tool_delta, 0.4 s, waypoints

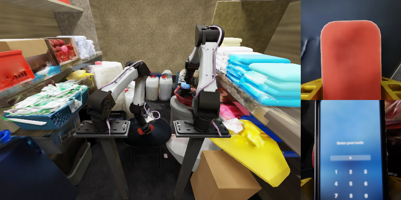R 291 379 827, 8 87 49, 97 4 -24, 81. L -38 641 590, 25 96 16, 55 0 -84, 47. Camera 1114, 0 53 85, 100 0 0

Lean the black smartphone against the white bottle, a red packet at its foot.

R499501503500500500459 L491487500483511544496
